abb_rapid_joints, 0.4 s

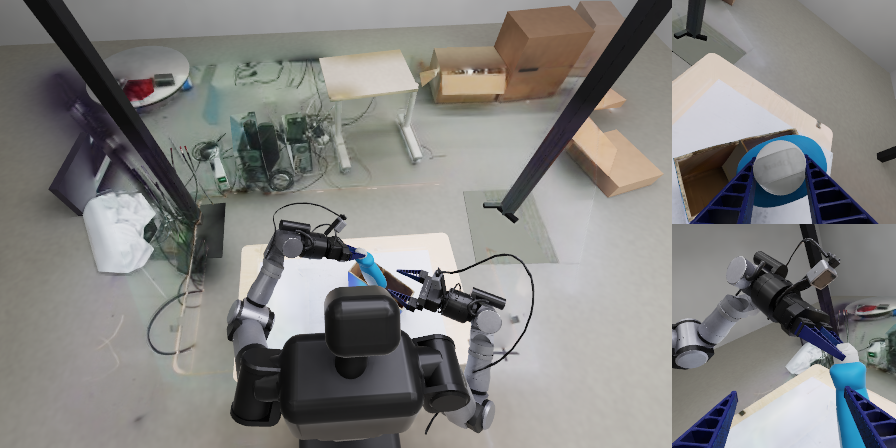R joints 11 -23 -38 -132 -117 80 -132, 282 -175 439, 50 87 0, 84 -49 -23, 85. L joints -52 25 -15 -90 83 75 98, 424 -85 372, 8 -89 -45, -80 -33 51, 37. Camera -143 38 1479, 53 -3 -85, -7 -100 0
T_ROB_R: MoveAbsJ [10.8,-23.0,-38.0,-132.3,-117.3,79.5,-131.8], vmax, fine, tool0;
T_ROB_R: g_MoveTo 84.7;
T_ROB_L: MoveAbsJ [-51.7,24.8,-15.5,-90.5,82.7,75.1,98.2], vmax, fine, tool0;
T_ROB_L: g_MoveTo 37.4;

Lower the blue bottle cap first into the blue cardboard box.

T_ROB_R: g_MoveTo 84.2;
T_ROB_L: MoveAbsJ [-42.5,23.3,-9.3,-89.7,91.8,73.9,96.7], vmax, fine, tool0;
T_ROB_L: g_MoveTo 0.0;
